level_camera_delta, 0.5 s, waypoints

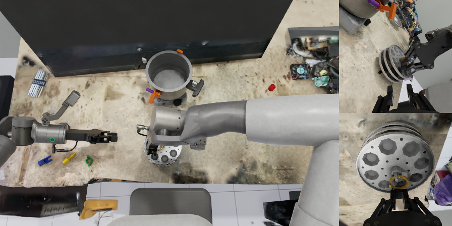R -65 754 168, -25 97 1, -6 -1 -100, 13. L -178 741 190, 97 26 0, 22 -84 -50, 26. Camera 849, 0 94 34, 100 0 0

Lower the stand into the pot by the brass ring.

R501500502500494499498 L500500500500500500499
